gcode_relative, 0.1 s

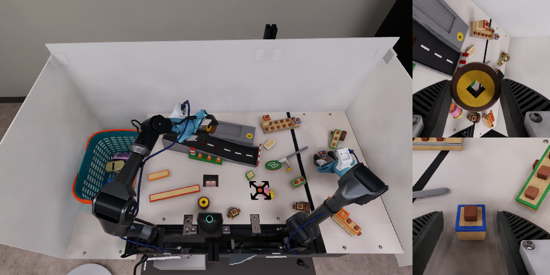R 352 -499 26, 84 19 -50, 23 -97 1, 61. L 331 37 286, 40 -70 -58, 16 -57 80, 51. Camera -196 35 1006, 56 2 -83, 0 -100 -2

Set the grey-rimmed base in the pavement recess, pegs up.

T1 G91 G1 X-0.6 Y0.4 Z-0.8 A0.1 B0.2 C-0.1 S56.8
T2 G91 G1 X0.0 Y0.0 Z0.0 A0.0 B0.0 C0.0 S11.1
